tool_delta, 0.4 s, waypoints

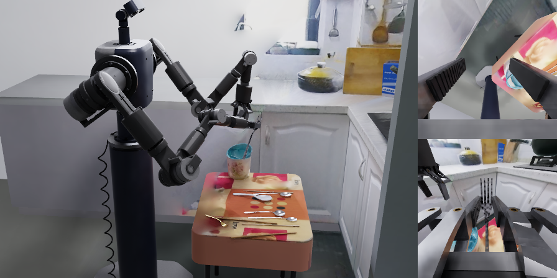R 207 640 1940, 67 31 67, 70 2 -71, 23. L 155 705 2180, -9 100 2, 57 7 -82, 74. Camera 926, 0 34 94, 100 0 0

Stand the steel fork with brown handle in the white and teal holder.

R545409524527540496477 L499498501500500500500
